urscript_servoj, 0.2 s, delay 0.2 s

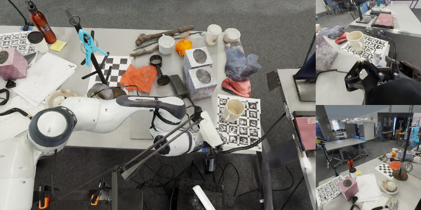R joints 5 85 -63 -97 147 162 113, 410 -635 79, 27 -76 -58, -95 -32 -2, 64. Camera 109 -359 997, 45 -1 -89, -2 -100 0
servoj([0.0915, 1.4921, -1.0948, -1.6863, 2.5655, 2.8287, 1.9760])
rq_move(68)

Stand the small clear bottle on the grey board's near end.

servoj([0.0185, 1.5206, -1.0499, -1.5788, 2.5708, 2.8957, 1.9439])
rq_move(69)
